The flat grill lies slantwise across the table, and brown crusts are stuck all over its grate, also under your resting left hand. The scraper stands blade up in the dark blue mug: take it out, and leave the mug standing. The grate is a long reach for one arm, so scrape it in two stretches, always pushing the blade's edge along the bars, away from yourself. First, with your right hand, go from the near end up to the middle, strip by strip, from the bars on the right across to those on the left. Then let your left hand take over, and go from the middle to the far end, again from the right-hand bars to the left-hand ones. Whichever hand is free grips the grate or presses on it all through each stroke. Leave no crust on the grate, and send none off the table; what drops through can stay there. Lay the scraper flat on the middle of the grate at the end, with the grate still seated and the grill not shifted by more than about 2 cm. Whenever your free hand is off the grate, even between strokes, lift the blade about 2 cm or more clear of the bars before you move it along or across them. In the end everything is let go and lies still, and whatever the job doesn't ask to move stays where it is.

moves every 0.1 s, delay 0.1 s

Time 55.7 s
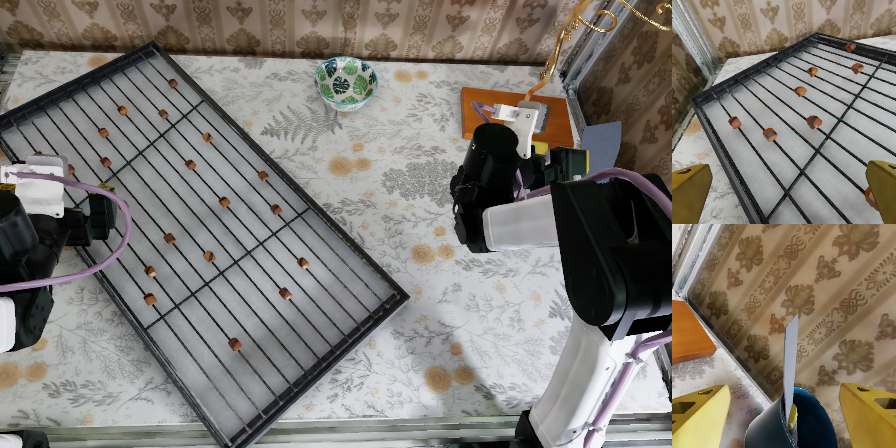C561 R598644366589504545536436432066 L409656347487535593599514508093

R528503506501510499500
R522503504500508499500
R513503503499505500500
R510503503499504500500
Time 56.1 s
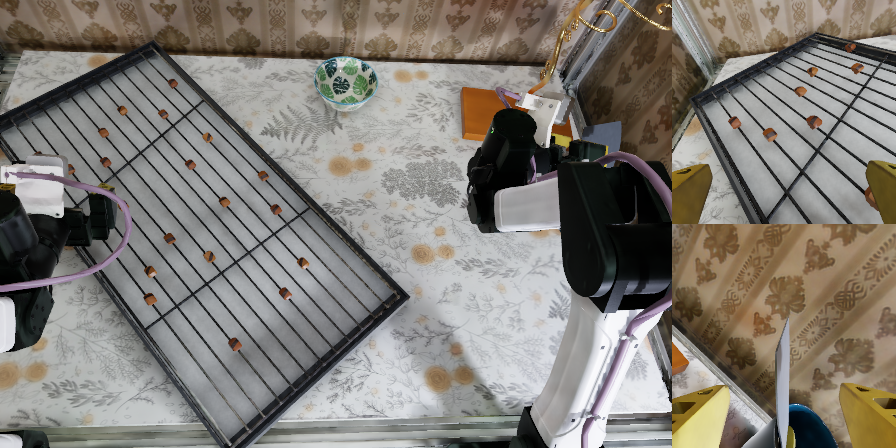C561 R607644369594502534528437427066 L409656347487535593599514508093

R509503502499503500500
R510506502498503500500
R510507501497503500500
R509506502497503500500
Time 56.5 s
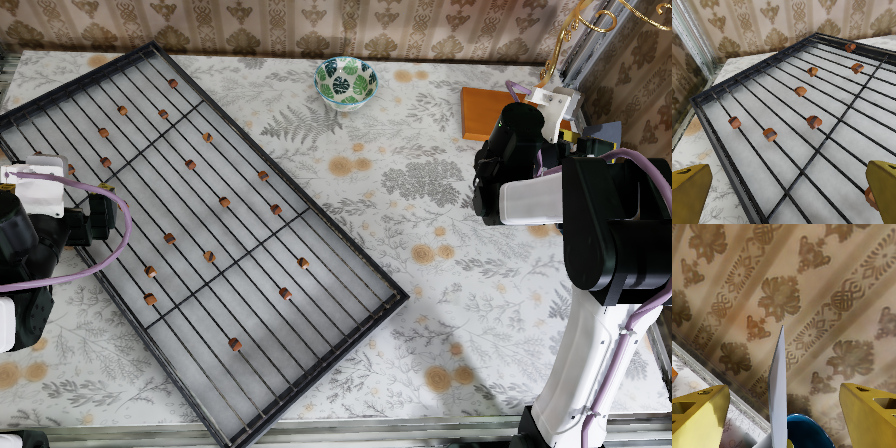C561 R611644370595501530525439425066 L409656347487535593599514508093

R508505503497502500500
R508506503496502500500
R506507501495502500500
R503508501495501500500
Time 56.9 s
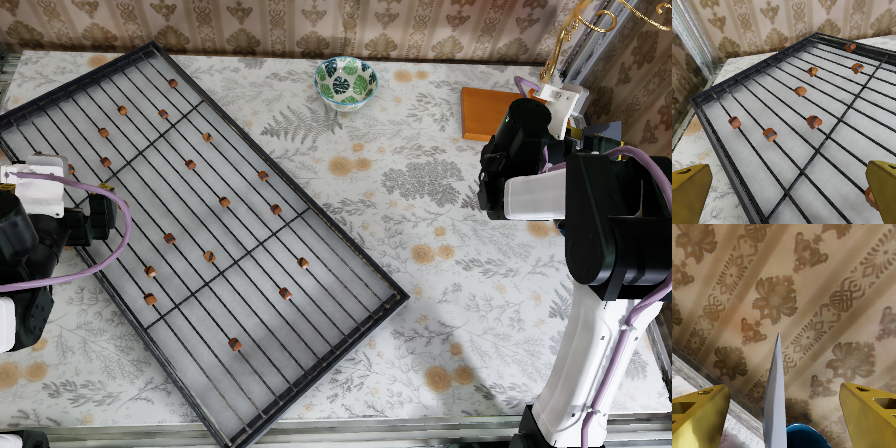C561 R614643370596501527522440423066 L409656347487535593599514508093

R500508500495500500500
R499508500495500500500
R499508500495500500500
R499507500495500500500
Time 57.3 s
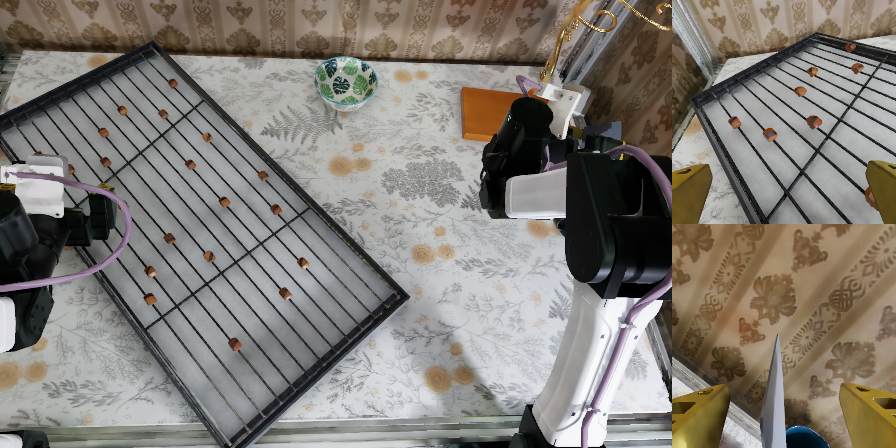C561 R614643370597501526521440423066 L409656347487535593599514508093

R499507501496500500500
R499505501497499500500
R499503501
hold
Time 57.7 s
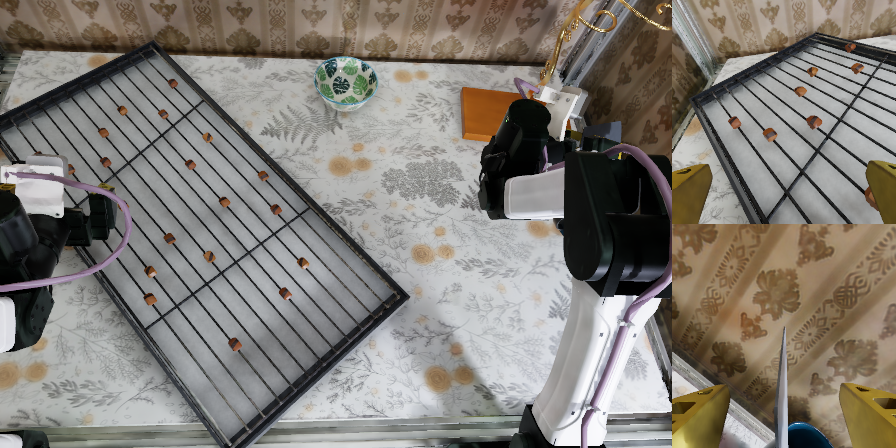C561 R614645370597501526521438425066 L409656347487535593599514508093

hold
hold
hold
R499500500500499500460 L500500500500500500472
